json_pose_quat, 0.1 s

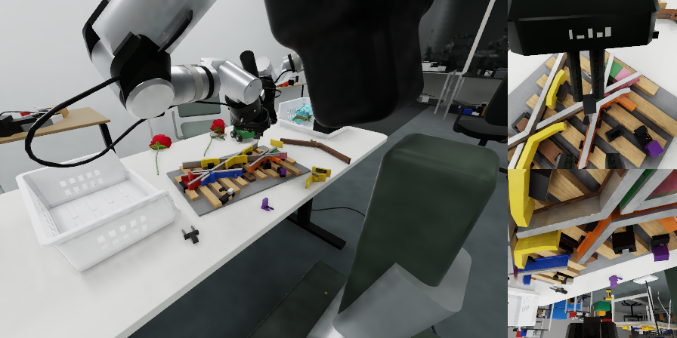R 289 -96 145, -36 53 -77, -78 -62 -6, 13. L 249 -30 183, 33 -59 -73, -87 -49 0, 23. Camera -295 509 447, 62 -62 -48, -70 -71 0
{"right": {"position": [0.289, -0.096, 0.145], "rotation": [0.172, -0.852, 0.401, 0.290], "gripper": 0.013}, "left": {"position": [0.249, -0.030, 0.183], "rotation": [0.185, 0.805, -0.468, 0.314], "gripper": 0.023}}

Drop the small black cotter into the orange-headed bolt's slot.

{"right": {"position": [0.297, -0.106, 0.142], "rotation": [0.152, -0.883, 0.364, 0.256], "gripper": 0.000}, "left": {"position": [0.249, -0.029, 0.182], "rotation": [0.182, 0.807, -0.467, 0.313], "gripper": 0.024}}
